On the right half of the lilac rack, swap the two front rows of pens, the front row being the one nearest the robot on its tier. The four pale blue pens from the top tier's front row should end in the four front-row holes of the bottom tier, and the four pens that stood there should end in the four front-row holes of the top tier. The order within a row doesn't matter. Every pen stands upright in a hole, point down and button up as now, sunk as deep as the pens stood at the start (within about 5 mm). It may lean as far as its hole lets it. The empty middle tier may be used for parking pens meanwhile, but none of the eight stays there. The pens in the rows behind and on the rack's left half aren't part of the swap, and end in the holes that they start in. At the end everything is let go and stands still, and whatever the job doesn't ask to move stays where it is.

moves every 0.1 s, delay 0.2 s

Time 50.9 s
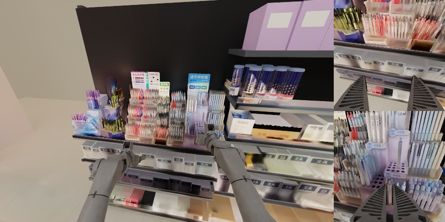C526 R557635440499539592600500501013e549603276 L450662414501563577600499500119e437606267 E500527

R501496515
R501496512
R502498507
R502499504
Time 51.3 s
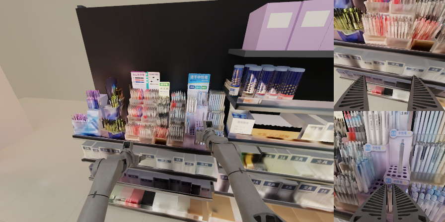C526 R557634446499539592600500501013e549601282 L450662414501563577600499500119e437606267 E500527

R502500502
R502500502
R502500502
R502500501
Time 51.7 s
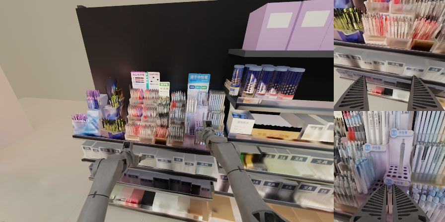C526 R557635447499539592600500501013e549600283 L450662414501563577600499500119e437606267 E500527

R502500501
R502501501
R502501501
R502500501
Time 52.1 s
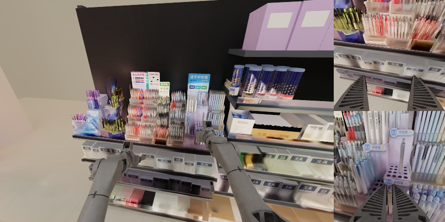C526 R556636447499539592600500502013e549600283 L450662414501563577600499500119e437606267 E500527

R502499501
R502498501
R502498501
R502499501
R502499500
hold
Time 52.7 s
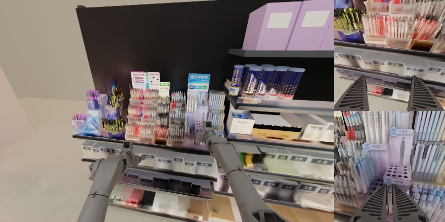C526 R557636448499539592600500501013e549600283 L450662414501563577600499500119e437606267 E500527

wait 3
R500501500499501501495
R500501500499501500495
R499501500500500500495
R499500500500500500495
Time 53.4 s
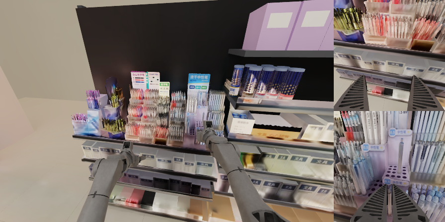C526 R557635448500539592600500500006e549600283 L450662414501563577600499500119e437606267 E500527

hold
hold
R501494496
R502487493
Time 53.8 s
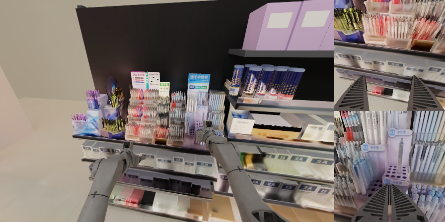C526 R557635448500539592600500500004e549600283 L450662414501563577600499500119e437606267 E500527

R502474494500500500507
R501464495
R501447498
R501434500
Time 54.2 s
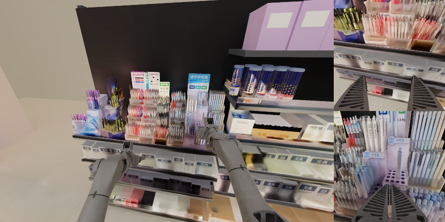C526 R558626446500539592600500500004e549600284 L450662414501563577600499500119e437606267 E500527

R500428501
R500428502
R504428509
R507428515
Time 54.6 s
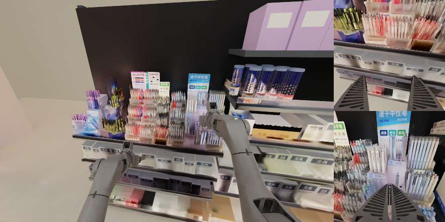C526 R558601445499539592600500501004e549595291 L450662414501563577600499500119e437606267 E500527

R512433523
R514439529
R515449532
R514455533
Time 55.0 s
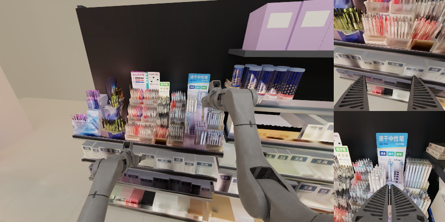C526 R561577453499539592600500501004e550583306 L450662414501563577600499500119e437606267 E500527

R512467534
R511473536
R509481536
R508487535
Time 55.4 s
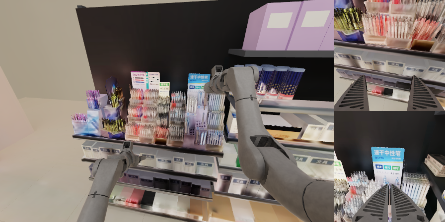C526 R565566464500540592600500501004e553570316 L450662414501563577600499500119e437606267 E500527

R506494529
R505499523
R503502515
R502503510
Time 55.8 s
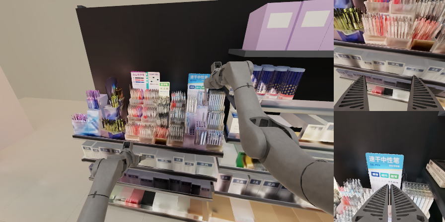C526 R568564476500539592600500500004e554559322 L450662414501563577600499500119e437606267 E500527

R501501505
R500498502
R500497501
R500497501
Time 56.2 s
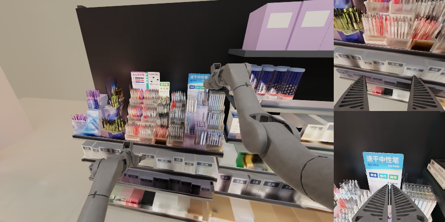C526 R569565479500539592600500500004e554557323 L450662414501563577600499500119e437606267 E500527

R500497501
R500497501
R500498501
hold
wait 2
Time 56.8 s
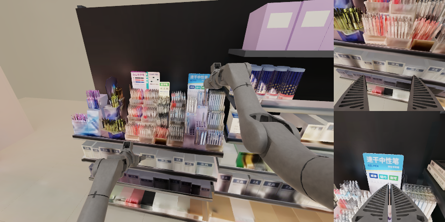C526 R569565480500539592600500500004e554557323 L450662414501563577600499500119e437606267 E500527

hold
R500504501
R499508502
R499507502
R500510500
R501512498
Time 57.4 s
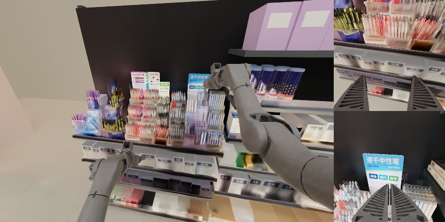C526 R569565480500538592600500500004e555557323 L450662414501563577600499500119e437606267 E500527

R501515497501500500500
R502515497
R503516497
R503515497501500500500
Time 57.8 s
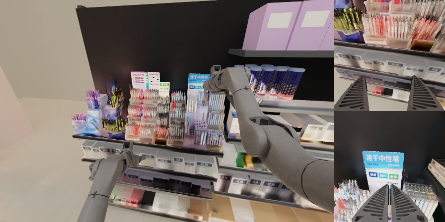C526 R569569480499537593600500501004e555560322 L450662414501563577600499500119e437606267 E500527

R503514497
R503513498
R502509499
R502508499
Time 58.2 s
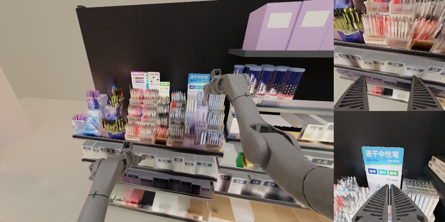C526 R569572479499536593600500501004e555564320 L450662414501563577600499500119e437606267 E500527

R502508499500500500514
R502507499500500500510
R502505499500501500506
R501505498
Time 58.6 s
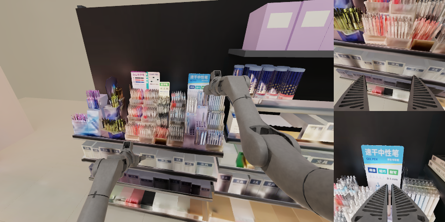C526 R569573479499535594600500501010e555564320 L450662414501563577600499500119e437606267 E500527

R500505498
R500505499
R501505499
R501504499
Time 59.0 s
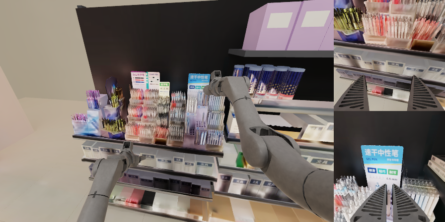C526 R569573479499535594600500500013e555565319 L450662414501563577600499500119e437606267 E500527

R501504499
R500504499
R500502493
R500501486498500500500
R496501481
R491501479497500500500
R487502482
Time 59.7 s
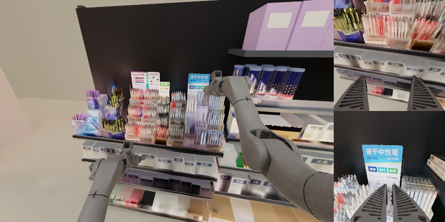C526 R569573475500536593600500500013e554568318 L450662414501563577600499500119e437606267 E500527

R485501487
R487502491498500500500
R490502493
R494499497
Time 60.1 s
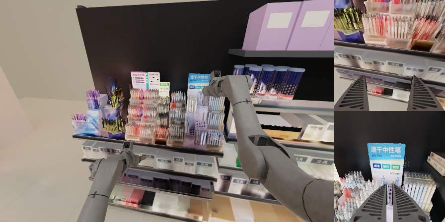C526 R564574469499539592600501500013e552571316 L450662414501563577600499500119e437606267 E500527

R497498499
hold
hold
hold
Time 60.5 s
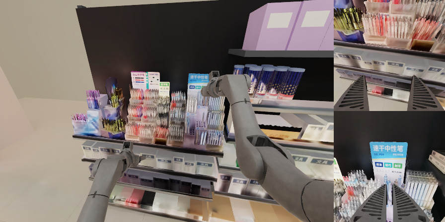C526 R563574469499539592600501500013e551571316 L450662414501563577600499500119e437606267 E500527

R499497505
R499495510
R499491517
R499489521
R500490520
R500491518
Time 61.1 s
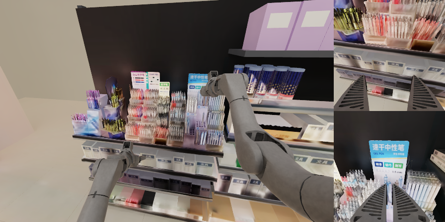C526 R563575473499541591600501500013e551566318 L450662414501563577600499500119e437606267 E500527

R500492515
R500493512
R500493507
R500495504
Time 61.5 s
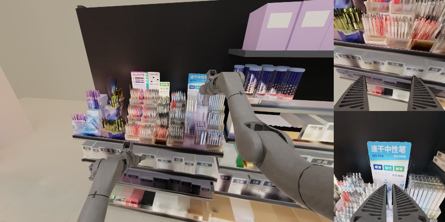C526 R563574478499540591600501500013e551562320 L450662414501563577600499500119e437606267 E500527

R500496503
R500497503
R500497502
R500498502
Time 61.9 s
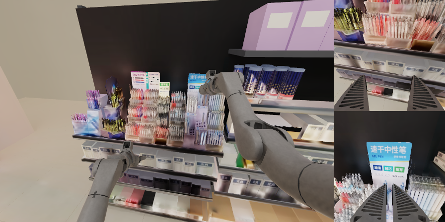C526 R563575479500540592600501500013e551561321 L450662414501563577600499500119e437606267 E500527

R500498502
R500500501
hold
hold
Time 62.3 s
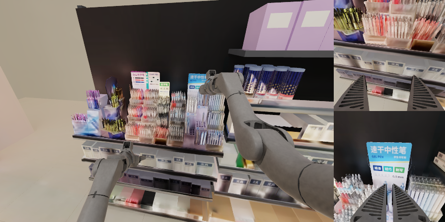C526 R563575480500540592600501500013e551561321 L450662414501563577600499500119e437606267 E500527

R500497501
R500497502
R500498501
hold
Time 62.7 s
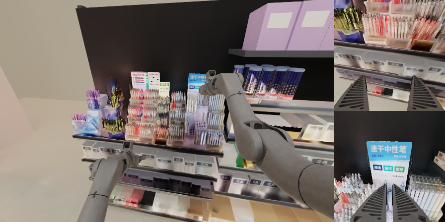C526 R563575480500539592600501500013e551561321 L450662414501563577600499500119e437606267 E500527

hold
R500500500500499499495
R500500500500499499495
R501500500500500500495
R500500500500500500495
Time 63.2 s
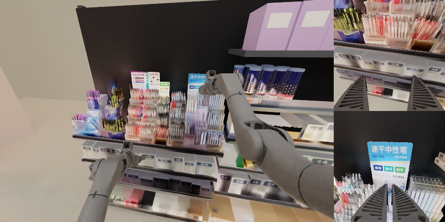C526 R563575480499539592600500501006e551561321 L450662414501563577600499500119e437606267 E500527

R499500500500500500495
hold
R502493499
R505485498500500500507
R505474499
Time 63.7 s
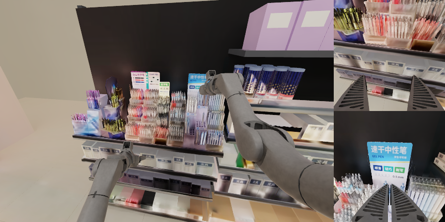C526 R563574480499539592600500501004e552560321 L450662414501563577600499500119e437606267 E500527

R503465500
R501466499
R500471497
R498483488
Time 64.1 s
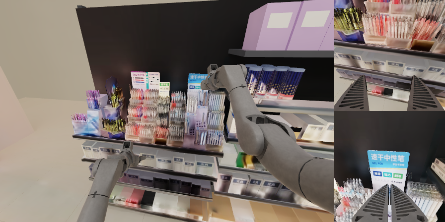C526 R564564479499539592600500501004e552557322 L450662414501563577600499500119e437606267 E500527

R496492480
R493512465
R491525453
R490540447
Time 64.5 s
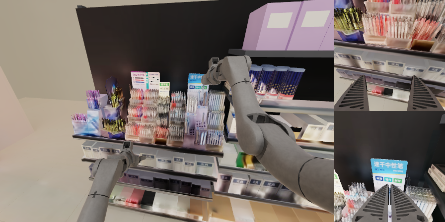C526 R563558472499538593600500501004e551562320 L450662414501563577600499500119e437606267 E500527

R490549447
R490560452
R491566458
R493570469
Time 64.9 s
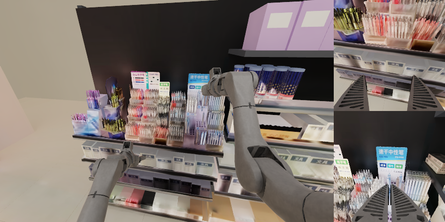C526 R560570454499538593600500501004e549579309 L450662414501563577600499500119e437606267 E500527

R495570477
R497568485
R498564491
R499558494
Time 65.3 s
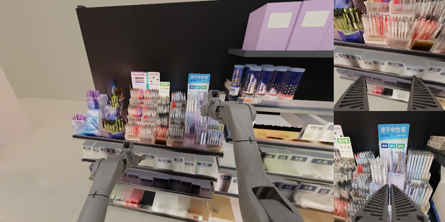C526 R558594444499538592600500501004e548594292 L450662414501563577600499500119e437606267 E500527

R499552495
R499544497
R499539498
R500529504
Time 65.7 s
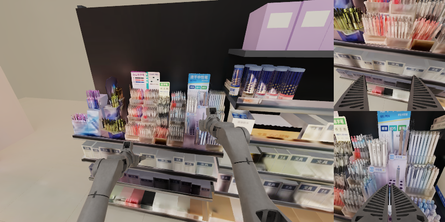C526 R557615442499539592600500501004e548600282 L450662414501563577600499500119e437606267 E500527

R501522510
R502512512
R502503512
R502498508
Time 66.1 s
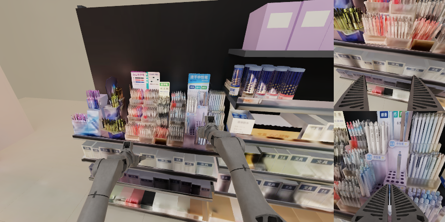C526 R557626443499540592600500501004e549601281 L450662414501563577600499500119e437606267 E500527

R501497504
R501497502
R501498502
R501498502
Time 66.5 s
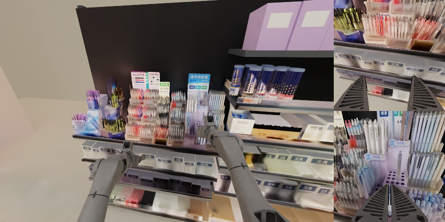C526 R558627445499540592600500501004e549600282 L450662414501563577600499500119e437606267 E500527

R501498502
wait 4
R500504500
R499508500
R499507499
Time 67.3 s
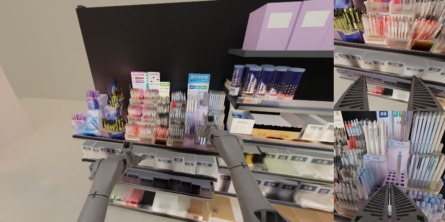C526 R558626446499539592600500501004e549600283 L450662414501563577600499500119e437606267 E500527

R500509499
R501512498
R502515497500500500500
R503515497
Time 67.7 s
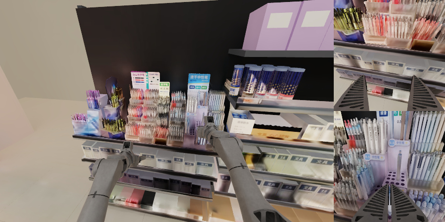C526 R558628447499539592600500501004e549600283 L450662414501563577600499500119e437606267 E500527

R502515497
R502515497
R503515497
R503512497
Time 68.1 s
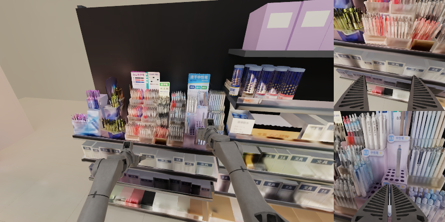C526 R558632446499538593600500501004e550601282 L450662414501563577600499500119e437606267 E500527

R502509497
R501508498
R501508497500500500514
R501506497500500500510
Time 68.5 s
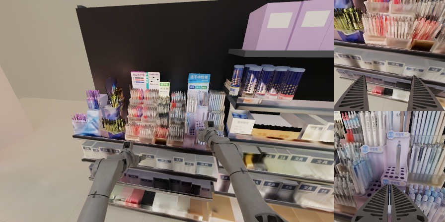C526 R559634446499538592600500501004e550601281 L450662414501563577600499500119e437606267 E500527

R501505497500500500506
R500505498
R500505498
R500505498
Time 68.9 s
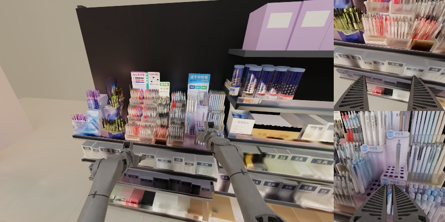C526 R559634446499537593600500501013e550601281 L450662414501563577600499500119e437606267 E500527

R500503498
R500502499
hold
hold
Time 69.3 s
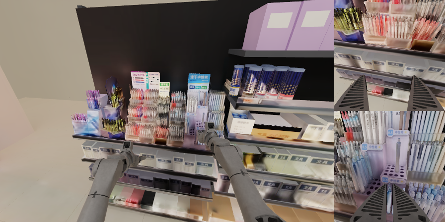C526 R559636446499538593600500501013e550602280 L450662414501563577600499500119e437606267 E500527

R500499491
R499497483
R493500479498500500500
R487502479
R485502485
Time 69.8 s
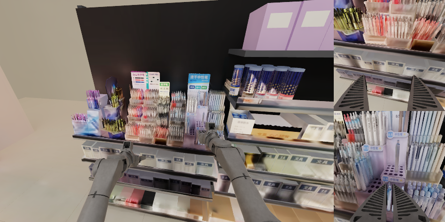C526 R559634442499537593600500501013e550603277 L450662414501563577600499500119e437606267 E500527

R488503490
R493502495
R496501497
R498501499
